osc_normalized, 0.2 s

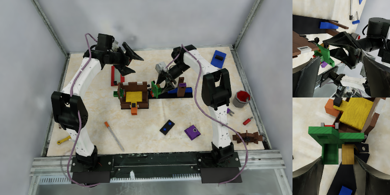R 354 -43 131, -35 81 -47, 92 39 0, 52. L 418 70 249, 42 -67 -61, 28 -54 79, 75. Camera -194 7 963, 51 2 -86, -2 -100 -4

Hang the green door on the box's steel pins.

[-0.005, 0.028, -0.001, 0.000, 0.000, 0.000, 0.75, -0.008, -0.005, 0.010, 0.000, 0.000, 0.000, -0.65]
